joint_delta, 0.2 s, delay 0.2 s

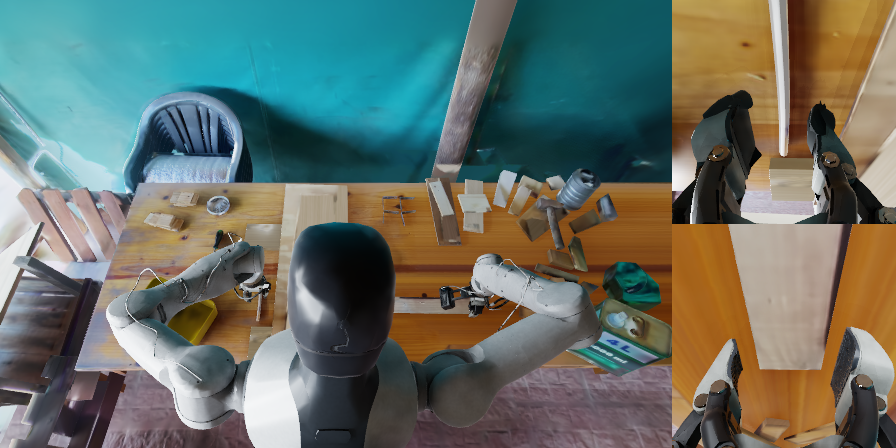R joints -136 30 98 -93 -52 -40 15, 340 -475 16, 0 -2 -100, 100 -2 0, 74. L joints 22 -38 -8 -100 4 48 -69, 372 245 35, 0 0 -100, 3 -100 0, 38. Camera -157 3 1263, 55 -2 -83, -1 -100 1

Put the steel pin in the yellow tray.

R502499500499500500501501 L496500506502494498505501
